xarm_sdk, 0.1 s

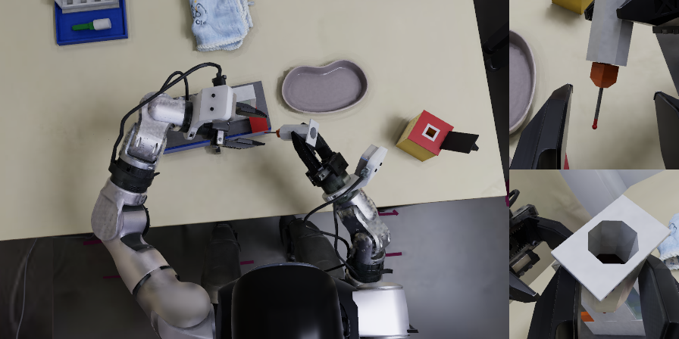R 280 -56 188, 82 53 23, 56 -62 -56, 26. L 291 11 191, -14 -91 -40, -99 16 -2, 42. Camera 114 31 921, 15 -1 -99, -7 -100 0
right.set_servo_cartesian([280.3, -55.8, 187.5, -67.8, -53.1, -75.1])
right.set_gripper_position(270)
left.set_servo_cartesian([291.1, 11.3, 190.7, -177.5, -66.4, -101.3])
left.set_gripper_position(448)

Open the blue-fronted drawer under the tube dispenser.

right.set_servo_cartesian([286.1, -90.1, 190.3, -75.2, -52.5, -78.1])
right.set_gripper_position(0)
left.set_servo_cartesian([289.5, 16.6, 186.9, -181.5, -65.9, -87.6])
left.set_gripper_position(455)
